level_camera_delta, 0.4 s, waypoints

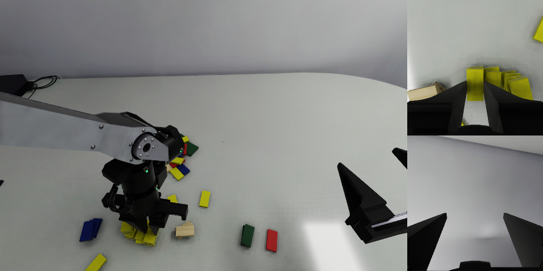R 244 244 178, -20 3 98, -97 12 -20, 88. L -125 441 154, -3 98 -21, -99 1 17, 20. Camera 474, -2 71 70, 100 3 0

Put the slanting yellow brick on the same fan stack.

L500502500500500500488
